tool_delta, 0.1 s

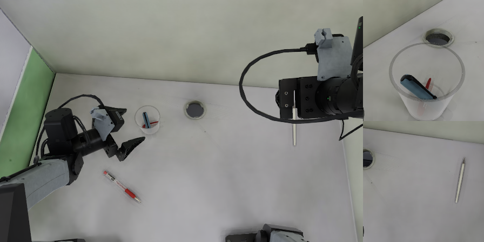R 236 454 232, -3 88 47, 100 -1 8, 98. L -140 684 259, 77 38 52, 56 -2 -83, 98. Camera 765, 0 93 37, 100 0 0

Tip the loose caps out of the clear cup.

L499499508500505500500
